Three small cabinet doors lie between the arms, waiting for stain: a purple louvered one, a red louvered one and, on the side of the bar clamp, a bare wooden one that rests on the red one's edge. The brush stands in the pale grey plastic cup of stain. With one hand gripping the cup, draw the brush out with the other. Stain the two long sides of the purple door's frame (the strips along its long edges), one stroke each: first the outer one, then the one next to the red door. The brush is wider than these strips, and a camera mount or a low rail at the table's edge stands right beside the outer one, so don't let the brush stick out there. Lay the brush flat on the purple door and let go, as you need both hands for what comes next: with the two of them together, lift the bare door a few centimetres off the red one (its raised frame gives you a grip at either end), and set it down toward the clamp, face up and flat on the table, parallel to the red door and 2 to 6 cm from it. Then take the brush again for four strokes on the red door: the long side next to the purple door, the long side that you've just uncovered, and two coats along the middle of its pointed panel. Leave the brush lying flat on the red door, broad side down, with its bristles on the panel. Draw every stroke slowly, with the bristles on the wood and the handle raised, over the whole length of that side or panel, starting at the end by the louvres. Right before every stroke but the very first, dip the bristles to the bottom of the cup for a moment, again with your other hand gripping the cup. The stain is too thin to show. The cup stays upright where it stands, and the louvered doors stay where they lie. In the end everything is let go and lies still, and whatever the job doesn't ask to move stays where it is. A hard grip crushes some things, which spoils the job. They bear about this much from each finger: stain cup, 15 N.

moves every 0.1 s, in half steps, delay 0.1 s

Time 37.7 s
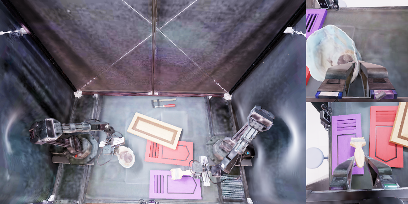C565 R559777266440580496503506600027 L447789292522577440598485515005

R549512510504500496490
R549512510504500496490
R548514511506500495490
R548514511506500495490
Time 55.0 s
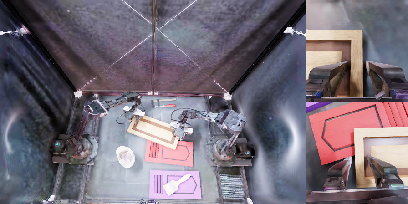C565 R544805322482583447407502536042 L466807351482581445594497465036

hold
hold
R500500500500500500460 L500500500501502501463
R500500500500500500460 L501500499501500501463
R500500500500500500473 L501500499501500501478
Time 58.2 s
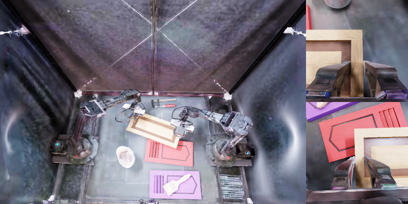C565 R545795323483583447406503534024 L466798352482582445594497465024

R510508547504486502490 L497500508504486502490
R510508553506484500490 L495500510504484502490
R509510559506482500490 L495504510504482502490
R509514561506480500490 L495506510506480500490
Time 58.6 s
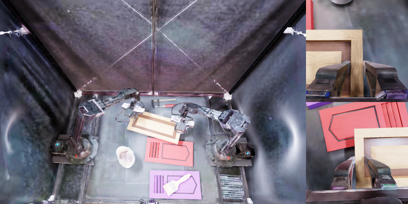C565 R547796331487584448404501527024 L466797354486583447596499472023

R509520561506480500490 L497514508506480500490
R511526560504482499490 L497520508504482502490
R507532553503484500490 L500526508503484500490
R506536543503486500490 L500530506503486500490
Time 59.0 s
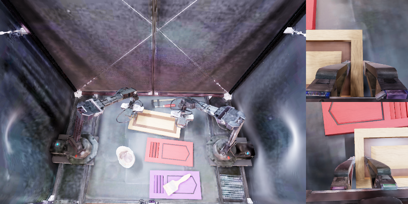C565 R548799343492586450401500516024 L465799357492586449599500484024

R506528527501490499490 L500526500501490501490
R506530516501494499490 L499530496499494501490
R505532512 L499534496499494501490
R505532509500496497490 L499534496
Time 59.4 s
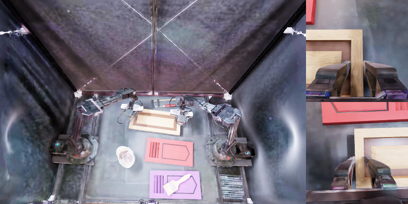C565 R549802347493587451401499512024 L465802357494587451599500487024

R502528506 L499532496
R504528502 L500530494
R504528502 L499530493
R504526499 L498530491
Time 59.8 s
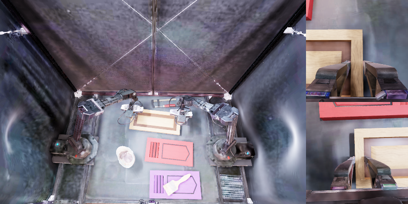C565 R549806349494587451401499511024 L465805358494587452599500489024

R504526496 L500528492
R504522496 L499526490
R503520495 L499522490
R505516493 L499518490
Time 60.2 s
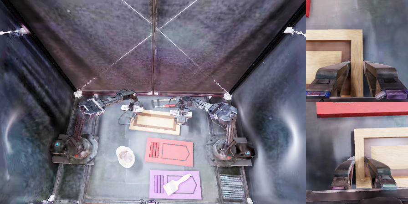C565 R549808349494587451401499511024 L465808358494587452599500489024

R506512495 L499516490
R505510493 L499516490
R505510493 L499516490
R505510493 L499516490
R503508495 L498512491
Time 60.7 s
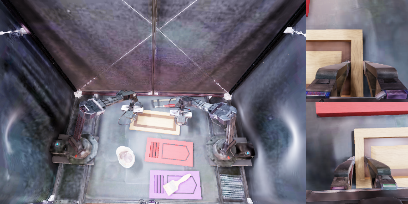C565 R549809349495587451401500511024 L465809358495587451599500489024

R502506496 L498508491
R503508495 L498506494
R502506496 L499504496
R502506496 L499504496
R502506496 L499504496
R500506497
R502506496
R502506496
R502506496 L497504497
R502506496
R500506497 L497504497
R502506496
R502506496
R502506496500498500524 L499504499499500501514
R502506496500498500524 L499504499499500501513
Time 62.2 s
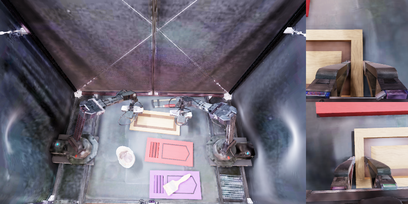C565 R549809349495587451401500511026 L465809357495587450599500489024

R500504497500500500519 L499502499499500501511
R500500500500500500500 L500500500
R500500500 L500500500
hold
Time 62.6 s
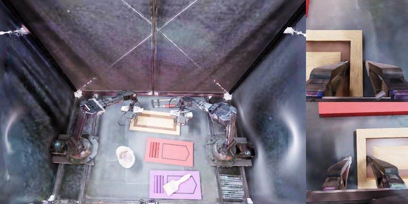C565 R550809348496587450400501510045 L465810357494586449599500490035

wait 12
R499480501 L501492499
R499460499500498503500 L501484499499502499500
R500444482506504500500 L501470499
R497432470514514498500 L503458500
R499448450523522496500 L503446497
R499468439527528494500 L500440492500500494500
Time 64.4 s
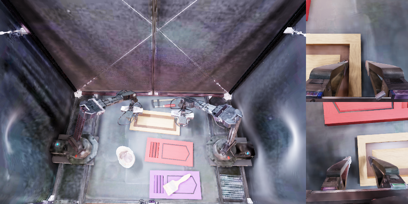C565 R551802344495589454401503515046 L464808356493585448599501489035

R501478432529532496500 L496442477502496493500
R501482429528532499500 L492446467502492493500
R501484426527532506500 L491454460502490493500
R502486424525532510500 L491460460502490493500
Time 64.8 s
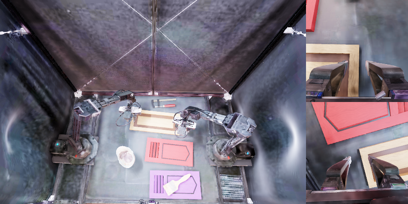C565 R551799332491595471407502536046 L463800351496585447600499492035

R500490446516522509500 L494470473503492495500
R499488448515520514500 L494472473503492495500
R502488439513524518500 L492470467502492493500
R498488443510518518500 L493472471502494493500
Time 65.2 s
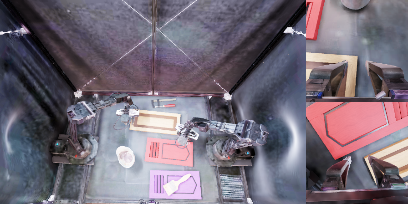C565 R552797321482597484414493550046 L460796344500585447600498497035

R499490439505518520500 L493470468500492494500
R500490433503522524500 L491470463502490496500
R496490442503518521500 L492472467502492496500
R498490438497514524500 L492470464502494493500
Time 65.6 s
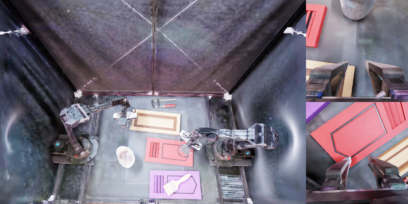C565 R552796307467594491423479561046 L458792337505585447600496503035

R498490432490516528500 L488470457499492493500
R496490445492514524500 L493474466500494494500
R498488440487512525500 L491474463500494494500
R498488432480514529500 L488472454498492494500
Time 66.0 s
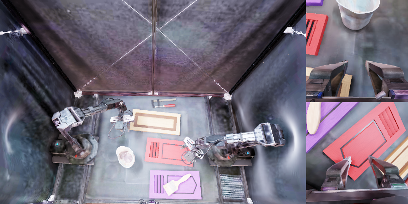C565 R553794296453588489433473569046 L456788329509584447600494507035

R497490449485508522500 L492476467499494496500
R497492446480506520500 L492476464499494496500
R496490442475512523500 L488472457498494494500
R497488428466512525500 L486466445496494493500
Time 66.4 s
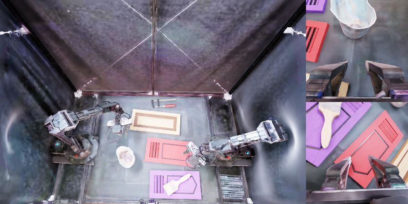C565 R553793287443580483440473576046 L453785323512583446599493510035

R499486423465508523500 L483466442496494493500
R498486429463506522500 L483466442495496491500
R498488432461508519500 L483468442495498491500
R498490435459504517500 L485468441495498491500
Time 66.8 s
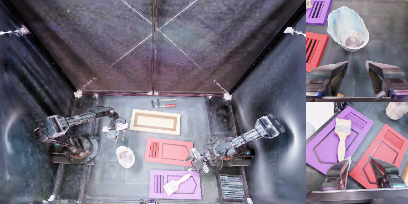C565 R554791272430564468449486585046 L449779311517581444598489513035

R498492438459502515500 L485468441493500493500
R498494459475500511500 L491478463496500496500
R499500466481498509500 L492484467495500497500
R499506472481500506500 L492488467495500497500
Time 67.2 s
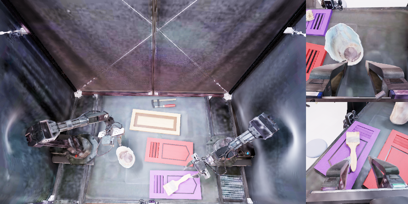C565 R554790265426553459450498587046 L447775303519579442598486514035

R499508472483500505500 L492488464495502497500
R500512479490498506500 L499500472
R501518486496498504500 L502508482
R499520493 L505512488496500498500
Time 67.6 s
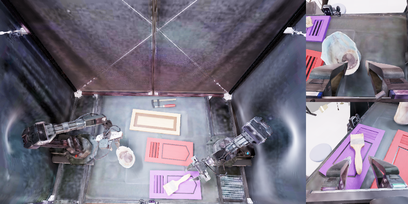C565 R554793261425547454450504586046 L445775297520578440598485513035

R498518494 L506512492
R499512496 L506510495
R499510496500500503500 L507512496
R500514497 L507514496
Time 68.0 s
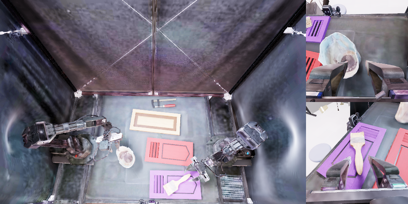C565 R554796260424547454450504587046 L445777296520577440598485514035

R500514497503498503500 L506514498
R500510500 L507510499
R500504497 L506504500
L506502500
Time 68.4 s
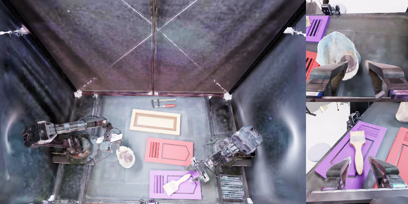C565 R554798260424547454450503586046 L445778295521577440598485514035

L504500502
L504500502
L504500502
L504500502
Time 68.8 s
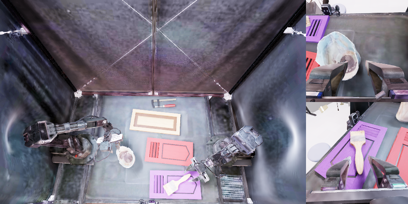C565 R554798260424546454450503586046 L445779295520577439598485513035

L505498503
L504498502
L504498502
L503498503
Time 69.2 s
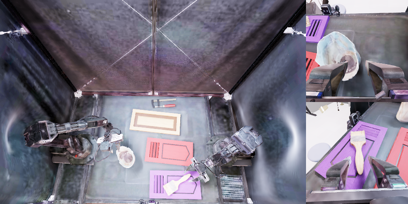C565 R554798260424546454450503586046 L445779295520577439598485513035

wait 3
R500504500 L501506499
R499510501 L503514495
R499518501501500501500 L502524493
R499522501 L499530490
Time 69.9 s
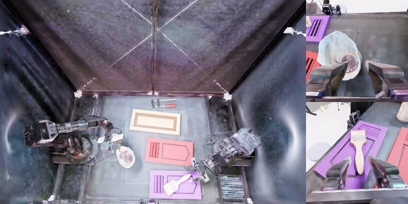C565 R554799259424546454449502586046 L447780295521577439598483513035

R499514501501500501500 L496524490
R497512500 L496522490
R497514500501500501500 L494522490
R496514501 L494522490
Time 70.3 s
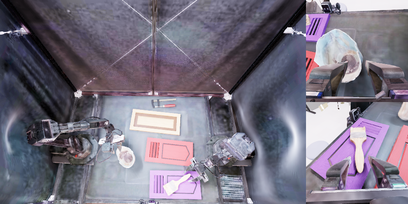C565 R555802260424547454448501586046 L447783294521577439598483514035

R496508498 L492518491
R496506498 L494518490
R495506497 L494520490
R495508497500500503500 L494522490
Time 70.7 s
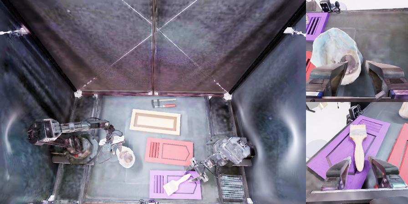C565 R555805260424547455448499586046 L448786293521577439598483514035

R495504497 L493516493
R495500497 L492510494
R495498497 L493508495
R496498498 L492508494
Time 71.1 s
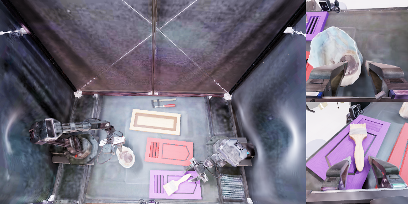C565 R555806260424547454448499585046 L448787293522577439598483514035

R496498498 L490508495
R496498498 L492506494
L495504497
L497502497
hold
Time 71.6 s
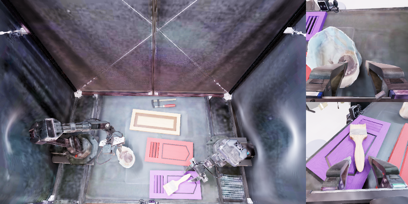C565 R554806260424546454448499585046 L447787293521577439598484513035

hold
R499498501499500501494 L497502500501500501494
R499498501499500501494 L500500500500500500494
R499500501500500500488 L499500501501500499488
R501502501501500499488 L499500501500498500488
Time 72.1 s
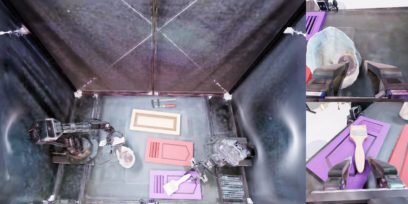C565 R554805259424546454448499585039 L447788292520577439598484513028

R501502501501500499488 L501500501500498500488
R500498500500500500488 L501498501500500500488
R499498499499500501488 L501498501500500500490
R500498500499500501488 L501498501500500500494
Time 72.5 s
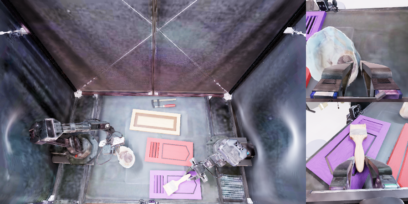C565 R554806260424546454448499585027 L446788292520577439598484513008

R500498500500500500494
R500502500500500500494
R501500501500500500494
R500500500500500500504
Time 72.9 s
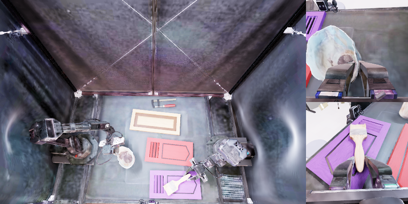C565 R554805259424546454448499585027 L446788292520577439598485513005

hold
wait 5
R500492500499500499490
R500482500
R499466501496502498490
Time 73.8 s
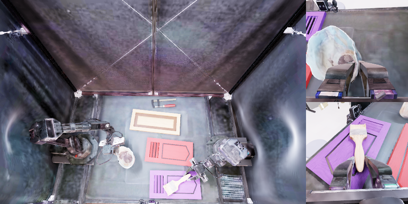C565 R554805259424546454448500585027 L447788292520577439598485513005

R500458500495502497490
R500456503495504494490
R498456504495504494490
R493458507498506491490
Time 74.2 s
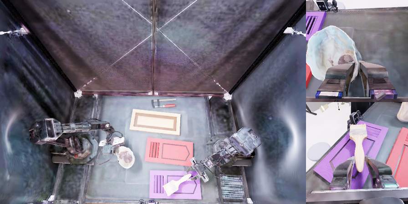C565 R554797259425547454449503586027 L447788292520577439598485513005

R484456506496506490490
R475454509499508487490
R470452508502508487490
R465448509504508486490
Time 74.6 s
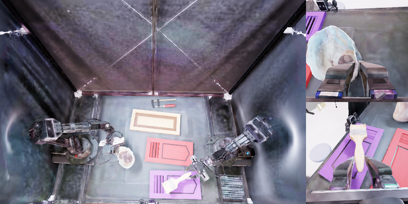C565 R552791262426552457453507588027 L447788292520577439598485513005

R461444511505508485490
R452438516508510485490
R448434517508508485490
R444428518509508484490
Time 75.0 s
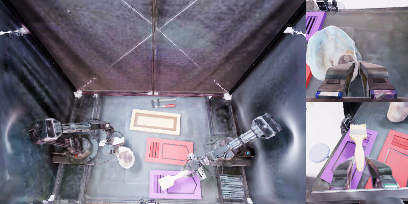C565 R546782265430561463458507591027 L447788292520577439598485513005

R438422518510510481490
R437420519512508481490
R435424520512508481490
R434428522511508482490
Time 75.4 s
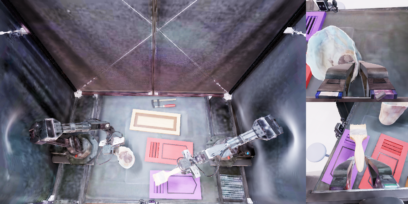C565 R535769269438574473465505593027 L447788292520577439598484513005

R432432520511508482490
R431434522509508484490
R431436522509508484490
R431438524508510485490
